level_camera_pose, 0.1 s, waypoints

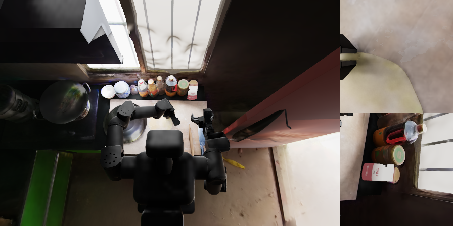R 209 1143 360, -11 58 81, 99 0 14, 107. L -5 1383 403, 0 100 1, -84 1 -54, 10. Camera 1403, 0 95 30, 100 0 0
R552786340489558581599500514107 L499846351500600501416501446010

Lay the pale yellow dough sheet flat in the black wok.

L494828348500600501416501446009
